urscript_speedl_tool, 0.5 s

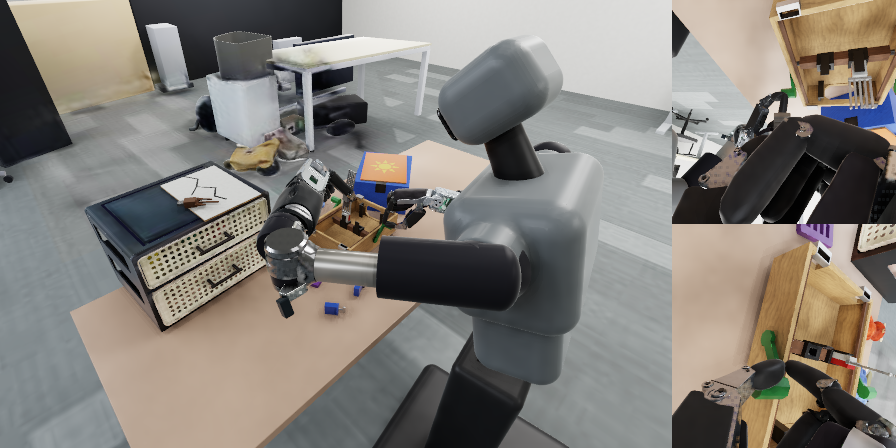R 136 584 796, -68 74 1, -70 -65 31, 0, tips 24 39 154, 9 47 145, -2 34 79, -16 33 80, -26 24 71. L 35 464 751, 62 74 28, -52 12 84, 18, tips -23 26 160, -10 54 147, 2 34 81, 17 33 81, 27 23 72. Camera 679, 0 59 81, 100 0 0

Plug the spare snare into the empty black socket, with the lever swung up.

speedl(in_tool([0.000, 0.000, 0.000, 0.00, 0.00, 0.00]), a=5) # right
rq_move(255) # right
set_thumb([0.000, 0.000, 0.000]) # right
set_index([0.000, 0.000, 0.000]) # right
set_middle([0.000, 0.000, 0.000]) # right
set_ring([0.000, 0.000, 0.000]) # right
set_little([0.000, 0.000, 0.000]) # right
speedl(in_tool([0.000, -0.008, 0.012, 0.54, -0.54, -0.08]), a=5) # left
rq_move(255) # left
set_thumb([0.000, 0.000, 0.000]) # left
set_index([0.000, 0.000, 0.000]) # left
set_middle([0.000, 0.000, 0.000]) # left
set_ring([0.000, 0.000, 0.000]) # left
set_little([0.000, 0.000, 0.000]) # left
